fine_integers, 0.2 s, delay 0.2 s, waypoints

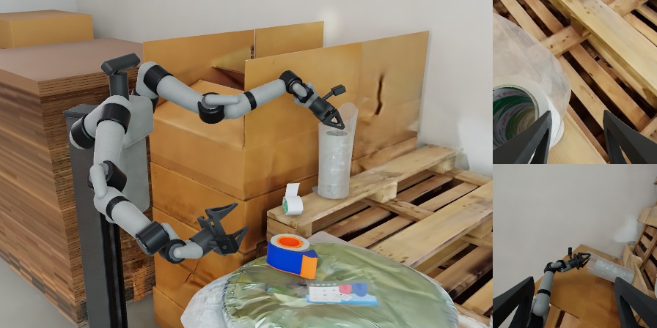R 535 -355 248, 53 78 33, 38 13 -92, 68. L 635 385 300, 69 31 -66, 44 -90 5, 45. Camera 1008 -1587 874, -32 88 -34, 94 35 0
53474,-35470,24828,-12460,2269,-7289,6826,63498,38548,29960,-26541,-6479,-12246,4470

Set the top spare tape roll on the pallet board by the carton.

53480,-35394,24882,-12430,2277,-7303,6839,63088,41298,28910,-26639,-5415,-12150,4631
